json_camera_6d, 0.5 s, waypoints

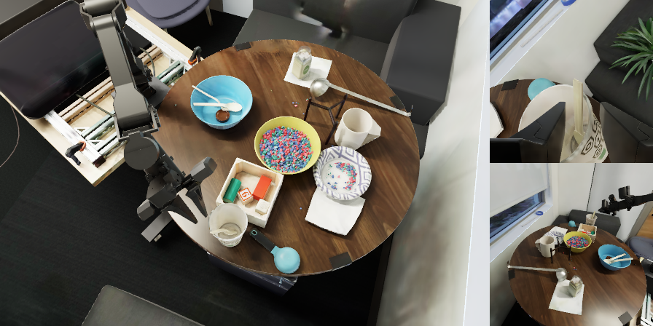R -98 111 740, 59 79 18, -81 55 23, 23. Camera 872, 0 -45 -89
{"arm": {"position": [-0.098, 0.111, 0.740], "rotation": [-0.079, 0.279, -0.957, -0.806, 0.547, 0.227], "gripper": 0.023}}

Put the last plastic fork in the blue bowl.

{"arm": {"position": [-0.073, 0.116, 0.739], "rotation": [-0.224, 0.320, -0.920, -0.958, 0.099, 0.268], "gripper": 0.023}}
